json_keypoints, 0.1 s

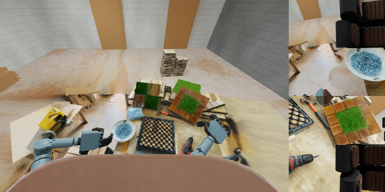R 438 -431 280, 53 22 -82, -30 95 6, 106, tips -76 -55 119, -107 -174 113, -84 -189 108, -14 -81 61, 5 -92 53. L 358 324 214, 68 39 -62, 45 -89 -7, 116, tips -78 56 118, -104 186 106, -80 198 102, -12 82 61, 8 92 53. Base. Camera 56 0 907, 73 0 -68, 0 -100 1
{"right": {"points": [374.0, -457.7, 378.1, 457.1, -491.5, 276.4, 419.3, -371.4, 283.8], "thumb": [-76.1, -55.3, 119.5], "index": [-106.7, -174.4, 113.1], "middle": [-83.6, -189.2, 108.0], "ring": [-14.1, -81.4, 61.5], "little": [5.4, -91.9, 52.7]}, "left": {"points": [276.7, 276.5, 288.4, 388.8, 263.2, 209.1, 327.6, 384.5, 219.2], "thumb": [-78.3, 56.2, 117.9], "index": [-104.4, 185.6, 106.0], "middle": [-79.8, 198.0, 102.3], "ring": [-12.0, 82.2, 60.9], "little": [8.3, 91.6, 52.8]}, "base": [0.0, 0.0, 0.000]}

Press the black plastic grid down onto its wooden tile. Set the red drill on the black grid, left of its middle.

{"right": {"points": [359.5, -444.7, 389.7, 435.2, -481.0, 282.1, 389.5, -359.5, 287.4], "thumb": [-76.1, -55.9, 119.2], "index": [-106.6, -174.2, 113.2], "middle": [-83.5, -189.0, 108.1], "ring": [-14.1, -81.5, 61.6], "little": [5.4, -92.0, 52.8]}, "left": {"points": [286.1, 237.1, 313.3, 387.9, 227.3, 219.3, 310.5, 343.6, 227.6], "thumb": [-78.3, 56.6, 117.8], "index": [-104.2, 185.3, 106.2], "middle": [-79.8, 198.1, 102.3], "ring": [-12.0, 82.2, 61.0]}, "base": [-0.1, -0.1, 0.000]}
